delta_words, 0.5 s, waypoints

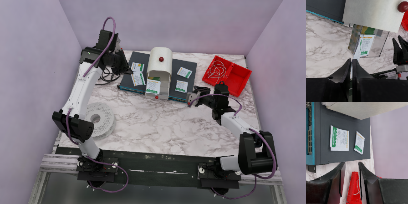R 220 850 518, -63 38 68, 16 -79 59, 25. L -108 698 529, 37 78 50, 87 -48 10, 4. Camera 1004, 0 89 47, 100 0 0

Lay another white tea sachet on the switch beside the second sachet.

R right 0 tipaway 0 open 1 L left 58 down 93 away 62 tipnear 1 ccw 26 tipright 17 close 4
